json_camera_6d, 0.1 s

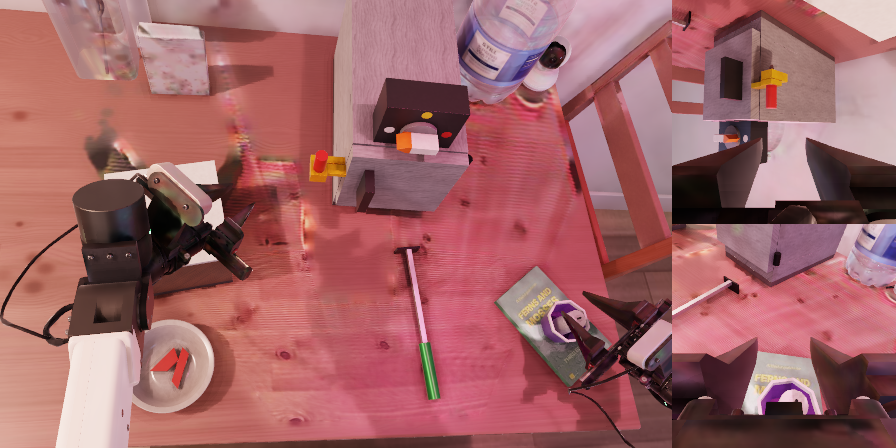R 356 123 798, -58 -55 60, 77 -62 18, 44. L -122 -29 669, 52 -43 74, -75 -64 16, 36. Camera 847, 15 -39 -91
{"right": {"position": [0.356, 0.123, 0.798], "rotation": [-0.276, -0.563, -0.779, 0.766, -0.618, 0.176], "gripper": 0.044}, "left": {"position": [-0.122, -0.029, 0.669], "rotation": [-0.403, 0.638, 0.656, -0.755, -0.637, 0.156], "gripper": 0.036}}

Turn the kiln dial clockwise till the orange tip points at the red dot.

{"right": {"position": [0.341, 0.104, 0.790], "rotation": [-0.348, -0.515, -0.783, 0.786, -0.616, 0.056], "gripper": 0.045}, "left": {"position": [-0.122, -0.029, 0.669], "rotation": [-0.404, 0.637, 0.657, -0.754, -0.638, 0.155], "gripper": 0.036}}
